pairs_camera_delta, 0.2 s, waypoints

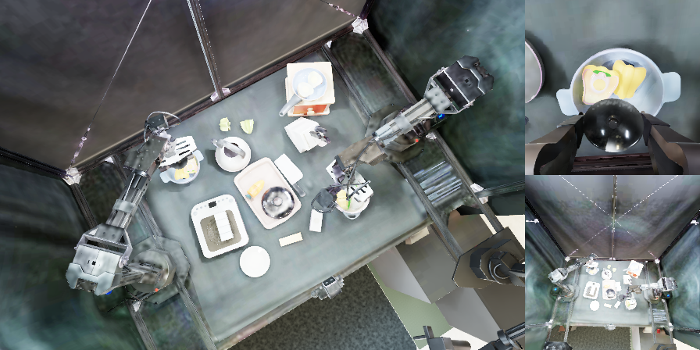R 287 44 1035, 33 37 87, 58 64 -50, 54. L -266 -45 1046, -1 14 99, -91 41 -7, 49. Camera 1127, 0 -19 -98

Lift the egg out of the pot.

R: position x=+20 y=+18 z=+21 rotation rx=+0.4 ry=+0.7 rz=+0.3 grip=+1 | L: position x=-1 y=+7 z=+11 rotation rx=-0.4 ry=-0.2 rz=-0.2 grip=-44
